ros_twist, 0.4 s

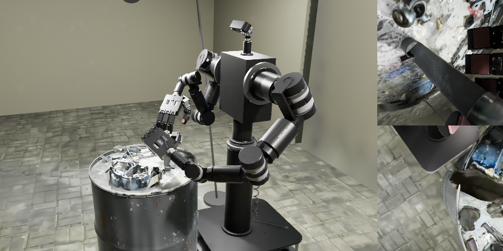R 330 -194 152, -38 70 -61, 83 -2 -55, 117, tips -37 85 167, 66 209 226, 66 236 200, 62 256 169. L 480 62 167, -59 -75 30, -67 66 35, 36, tips -25 -98 155, -26 -147 161, -38 -153 126, -38 -172 100. Camera 947 1677 872, -32 -88 -34, -94 34 0

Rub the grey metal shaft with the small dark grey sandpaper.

right_twist: {linear: {x: 0.000, y: 0.000, z: 0.000}, angular: {x: 0.00, y: 0.00, z: 0.00}}
right_gripper: {position: 0.117}
right_thumb: {thumb_x: 0.000, thumb_y: 0.000, thumb_z: 0.000}
right_index: {index_x: 0.000, index_y: 0.000, index_z: 0.000}
right_middle: {middle_x: 0.000, middle_y: 0.000, middle_z: 0.000}
right_ring: {ring_x: 0.000, ring_y: 0.000, ring_z: 0.000}
left_twist: {linear: {x: -0.002, y: 0.005, z: 0.002}, angular: {x: -0.01, y: 0.00, z: 0.00}}
left_gripper: {position: 0.067}
left_thumb: {thumb_x: 0.000, thumb_y: 0.000, thumb_z: 0.000}
left_index: {index_x: 0.010, index_y: -0.043, index_z: 0.035}
left_middle: {middle_x: 0.031, middle_y: -0.077, middle_z: 0.057}
left_ring: {ring_x: 0.032, ring_y: -0.075, ring_z: 0.050}
